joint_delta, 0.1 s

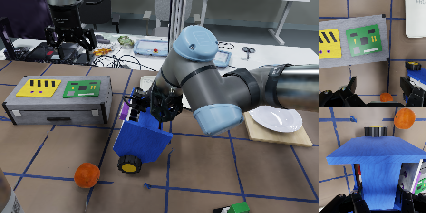R joints 121 -83 113 -148 -84 -145, 436 72 210, 34 31 -89, -1 94 33, 61. L joints -81 -99 -85 -85 90 10, 576 333 297, 0 0 -100, 1 -100 0, 88. Camera -30 24 642, 76 3 -65, 7 -100 4

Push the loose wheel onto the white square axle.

R565569366648390343461
